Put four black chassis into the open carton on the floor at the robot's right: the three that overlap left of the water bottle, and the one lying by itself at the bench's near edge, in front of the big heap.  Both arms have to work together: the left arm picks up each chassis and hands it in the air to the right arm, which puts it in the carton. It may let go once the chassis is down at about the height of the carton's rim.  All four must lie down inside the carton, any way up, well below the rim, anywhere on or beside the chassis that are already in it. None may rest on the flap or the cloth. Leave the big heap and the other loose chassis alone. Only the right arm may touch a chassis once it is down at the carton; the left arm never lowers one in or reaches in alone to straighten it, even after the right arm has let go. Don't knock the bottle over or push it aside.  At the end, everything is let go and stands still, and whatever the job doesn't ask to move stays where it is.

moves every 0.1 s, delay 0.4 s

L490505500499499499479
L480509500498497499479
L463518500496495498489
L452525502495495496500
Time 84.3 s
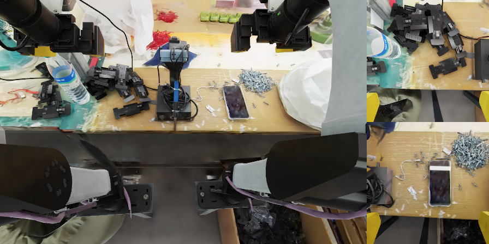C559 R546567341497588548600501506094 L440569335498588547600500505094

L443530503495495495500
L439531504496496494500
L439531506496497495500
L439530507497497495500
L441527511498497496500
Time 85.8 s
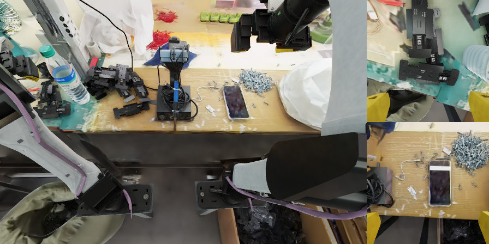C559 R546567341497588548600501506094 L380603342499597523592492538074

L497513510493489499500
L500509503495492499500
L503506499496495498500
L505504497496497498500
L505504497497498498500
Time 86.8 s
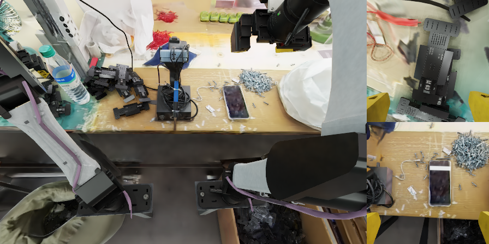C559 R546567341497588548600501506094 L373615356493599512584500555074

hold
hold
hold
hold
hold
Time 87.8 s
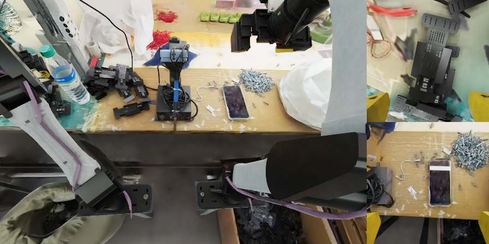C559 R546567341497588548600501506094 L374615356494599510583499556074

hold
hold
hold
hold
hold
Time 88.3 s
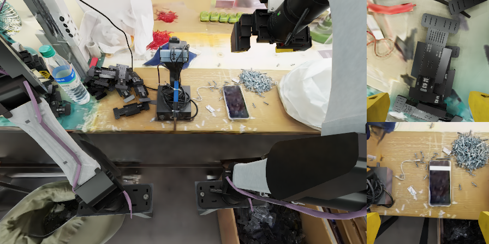C559 R546567341497588548600501506094 L374616356494599510583499556074

R497502498501499500500 L498510503501506497500
R494503496502497500500 L497520506501512494500
R491504493503495500500 L498531508501517491500
R488501491505494500500 L500537507500520489500
R485501490507492501500 L503532503500517490500
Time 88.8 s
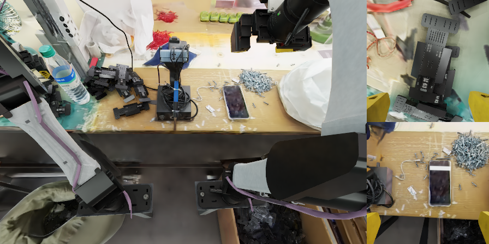C559 R546568341497588548600501506094 L374616356494599510583500556074

R483502490507491501500 L505525501501514492500
R479504489508489502500 L507516499501511494500
R476504489509487502500 L506513498502508496500
R473506487510486503500 L505511497501505496500
R472505486511485503500 L504507498501503497500
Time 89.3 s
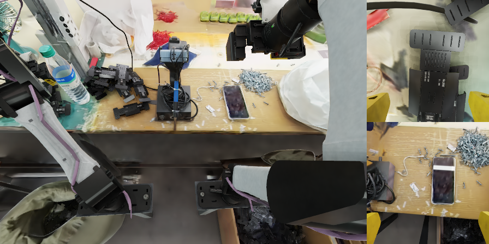C559 R543571338495587549600500510094 L372628360503600509591493541074

R471505486511484503500 L501497500503502499500
R471505487511484504500 L501497500502502498500
R471506488511484504500 L502497499502501498500
R470506489511484505500 L502497499
R469505489511484505500 L502497499501501498460
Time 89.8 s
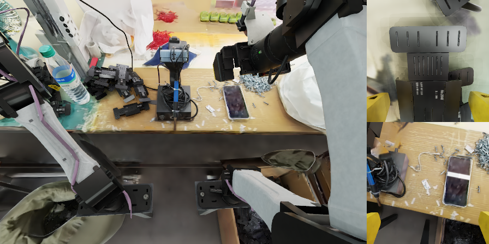C559 R535576331486583554597501524094 L374633359507599508593490535074

R468504490511484506500 L502498498501501499460
R468504491511485506500 L502498499500501499460
R469504492511485507500 L501498499500500500460
R469503494510486508500 L501498499500500500460
R469501496510487508500 L501498499500500500460
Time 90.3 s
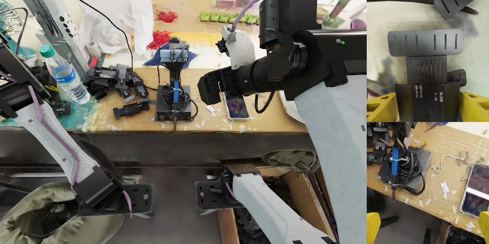C559 R524581324473577558591500542094 L373633360508599510594489534052

R467501498510487509500 L501489498500498499490
R467500499510487509500 L502480498500497498490
R469498501510488510500 L506465489501492497490
R468497502510487511500 L509458481502488495490
R467496504510487512500 L522462462501483492490
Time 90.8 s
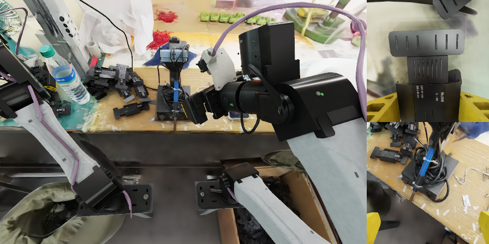C559 R513586319457569558580500560094 L374633360509599510594488533049

R465495505511486512500 L529456452503480492490
R464492507511486513500 L535457451505479495490
R464491508511486513500 L532462459508480499490
R463491509510485513500 L535473467507481501490
R463491509510485513500 L538483471506481500490
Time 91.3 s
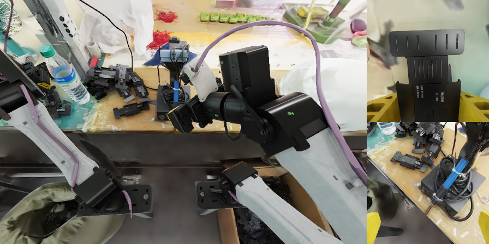C559 R503591318443561555569500572094 L378623351515598510589482542049

R462491509510485513500 L542486476504481501490
R461491509510485513500 L546486479502480501490
R461490509510486513500 L550485486500481501490
R462490509509488512500 L555486491497482500490
R465490509509491510500 L558490497493483499490
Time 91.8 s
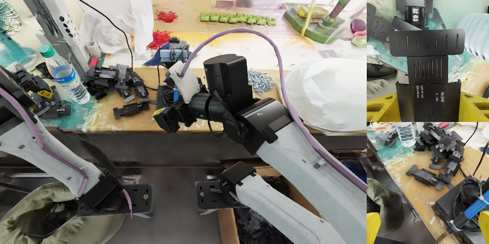C559 R491594321429551549558502582094 L397612330518597516576476560049

R468489509508493510500 L559494499490482498490
R472489510507495509500 L559497503485482496490
R476492510505497507500 L559498505482482495490
R479493509504498506500 L557500509479482494490
R481492508504499505500 L554501514477482493490
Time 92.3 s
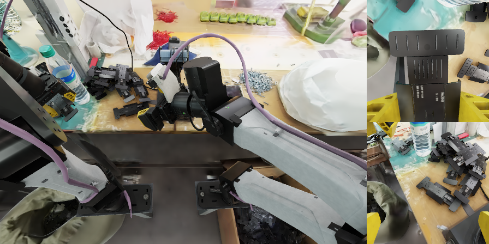C559 R478598324419544540546503589094 L420606324516597518565476572049

R483491509504500505500 L545502517478483493490
R484490510504501504500 L539502516480484493490
R485489510505501504500 L530500511484486494490
R486487510505501504500 L525499509486488495490
R486484510505501505500 L516498504490491497490
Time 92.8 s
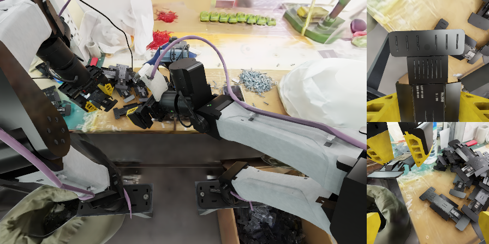C559 R470601327417541537542503591094 L445606329523597499555488582049

R486483511505501505500 L509498501493493498490
R487483510505501505500 L504498499495495499490
R488483510504501505500 L502498499496497500490
R490483508504500505500 L502498499496498501490
R492482507504500505500 L501498500496498501490
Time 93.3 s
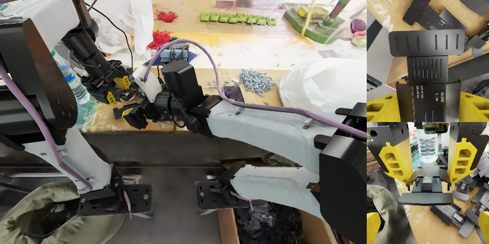C559 R466603328417541537542503591094 L455607334530595488545497589049

R493482506504500505500 L501499500497499501490
R494483505504500505500
R494483505504500504500 L500501498
R494484505503500504500
R495486504503500503500
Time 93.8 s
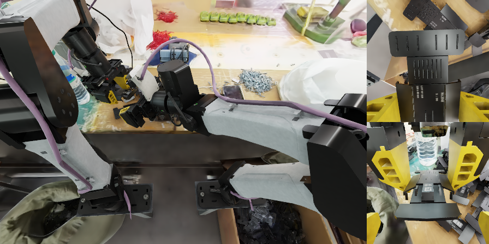C559 R465604329417541538542502591094 L456606334531594486543499590049

R496492502502500502500
R498498500
hold
hold
hold
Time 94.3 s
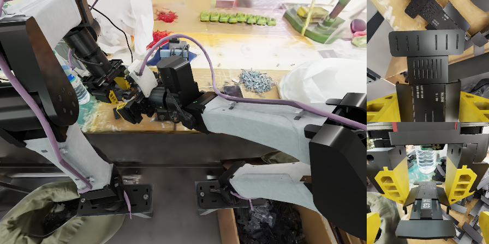C559 R463600331415537539542501591094 L456607333531594485542501591049

hold
hold
hold
hold
hold
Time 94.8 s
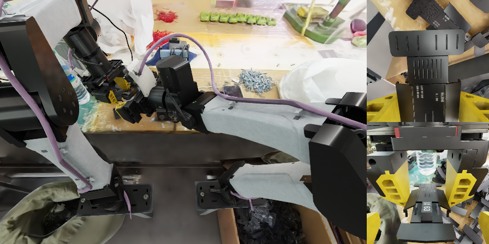C559 R463599331415536539542501591094 L456607333531594485542501591049

hold
R501500500500500500460
R501500500500500500460
R501500500500500500460
R500500500500500500460
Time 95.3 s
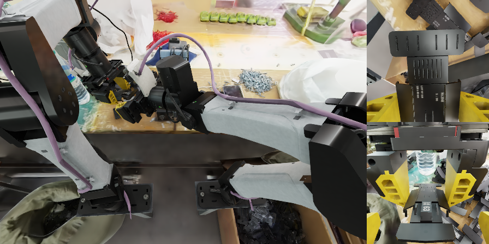C559 R463599331415536539542501591094 L456607333531594485542501591049

R501500500500500500460
R501500500500500500460
R501500501500500500460
R500500500500500500460
L500500500500500500536
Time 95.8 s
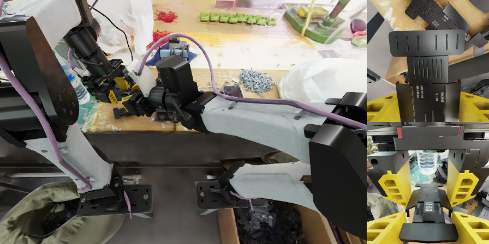C559 R463599330415536539542501591043 L456607333531594485542501591049

L500500500500500500536
L500500500500500500530
hold
hold
hold
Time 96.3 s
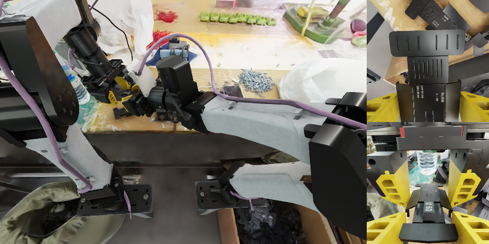C559 R463599331415536539542501591043 L456607333531594485542501591067

hold
R510498495
R520496491
R540493481
R555493473499500499490
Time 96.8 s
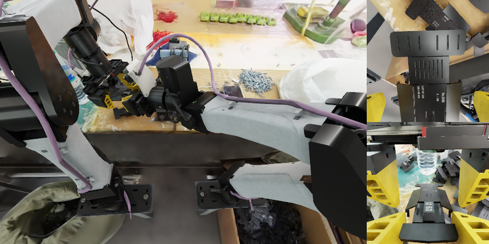C559 R463599331415536539542501591043 L456607333531594485542501591083

R568494467495506493490
R572496464490511487490
R573502469484519481490 L494501497501498500490
R572504475478525477490 L489501494502496501490
R570508482475530477490 L482503489503493502495
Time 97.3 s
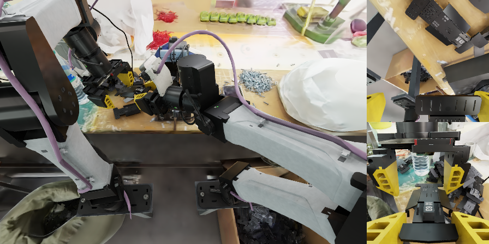C559 R476592327416532545547499588043 L456607333531594485542501591083

R573517486472535478490 L475502486506491503500
R575522490472538481490 L468500484509489505500
R574520493473539485490 L464500484510488506500
R571519498474540489490 L461501486510489506500
R567517499476539492490 L460503488509489506500
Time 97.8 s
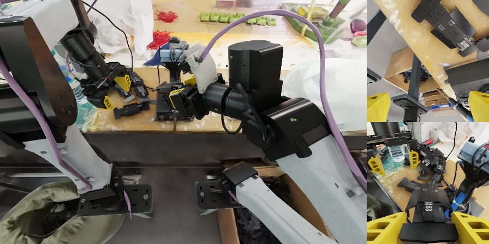C559 R502580320438547562570498571043 L454608331531594485539502592074

R564516497478538495490 L458504491509490506500
R563514495480538497490 L457504492508490507500
R564514490481538499490 L454504494508491507500
R564514485482538501490 L453504495508491507500
R564516479483538503490 L452504497507492507500
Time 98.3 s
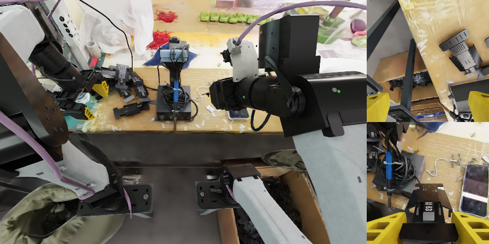C559 R530583322482572567597500526043 L439609325528596498522496598074

R563517474485537504490 L453505499506492507500
R562520468486536506490 L453505504505493507500
R562522464487536507490 L451504508505492508500
R559529460488534507490 L451502513504492509500
R556535457489532507490 L451502515504492509500
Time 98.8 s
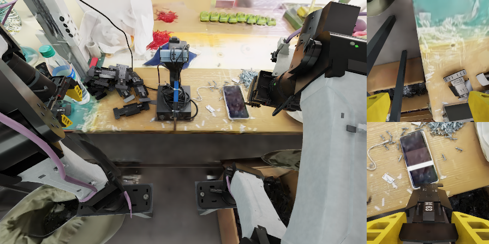C559 R558588320515586550596501471043 L422610321522597508506490599074

R551543454491529506490 L454502519503492508500
R546551451492526506490 L455502521502491508500
R539558450493522505490 L459502522501491508500
R537560451494520504490 L463502522500490507500
R533561451495517502490 L469501519500491507500
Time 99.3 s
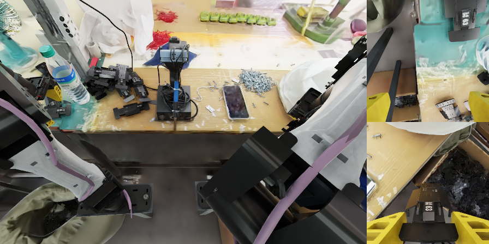C559 R585599306526594523566501425043 L405613324515598512497488599074

R531562451495515501490 L473500518500492506500
R528564450496514500490 L478500514500493505500
R527565451495513499490 L481500514500494504500
R525567453495512497490 L485500511500494504500
R524568454494511495490 L487500510500495503500
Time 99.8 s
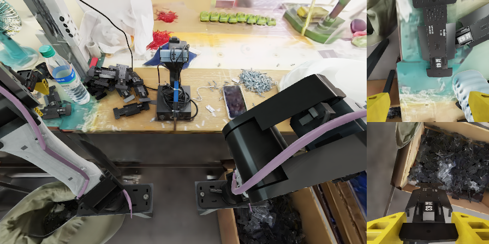C559 R601622284523597506535498406043 L392615332508599512490489599074

R522569455494511493490 L491499507500496503500
R521569455493510492490 L493499504500497502500
R518570457491509491490 L496499502500497502500
R516571458490509490490 L496499502
R513572460489508488490 L496499502
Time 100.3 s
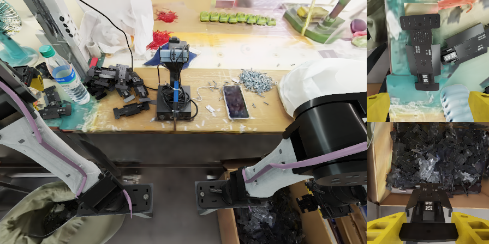C559 R609650265520598496513494401043 L387615336504599512486489598074

R511572460488507487490 L496499503
R510571461487506485490 L497499503
R511569461486505484490 L497500502
R514566461485504483490 L498500502
R514563461484504483490 L498500501
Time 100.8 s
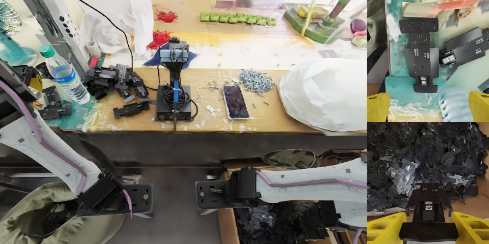C559 R612682249523596485498485401043 L386615336503599511485490598074

R511554465485503486490
R506546470487503489490
R501533477490502492490
R498527483492501495490
R493516491495500498490
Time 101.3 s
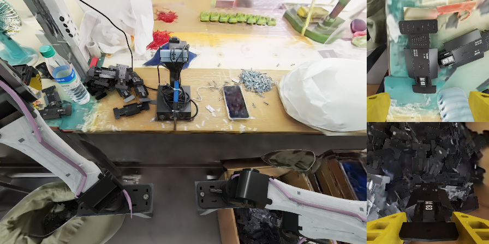C559 R612715236534589470487473405043 L386615337503599511483490598074

R491508497497500501490
R489503500498500502540
R489503501499500503540
R488504502499500503540
R487505503500500504510
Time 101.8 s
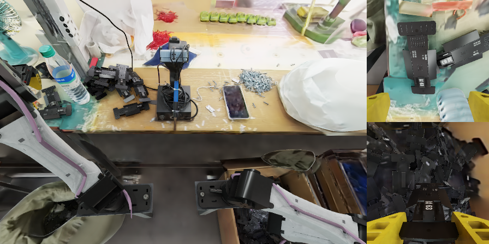C559 R616728228543581460480465408043 L386615337502599511483489598074

R487505503500500504505
R490504503500500503500
R492504502
R495502501
hold
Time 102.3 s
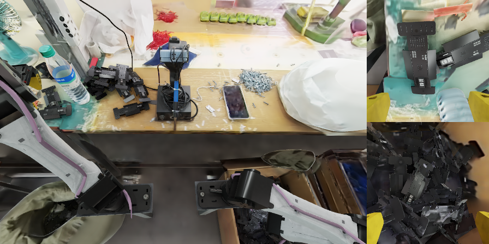C559 R616727228543580458480463409089 L386615337502599511483489598074

hold
hold
hold
hold
hold
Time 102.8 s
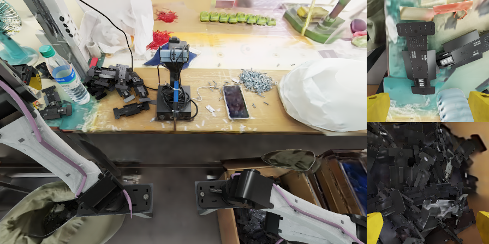C559 R613729228541581458481463409090 L386615337502599511483489598074

hold
hold
hold
hold
hold
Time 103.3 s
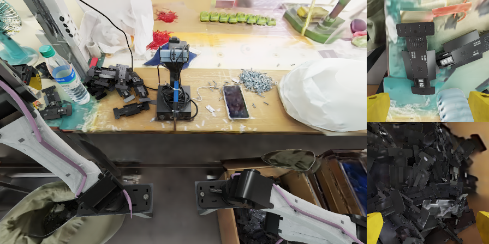C559 R613729228541581458481463409090 L386615337502599511483489598074

hold
hold
hold
hold
hold
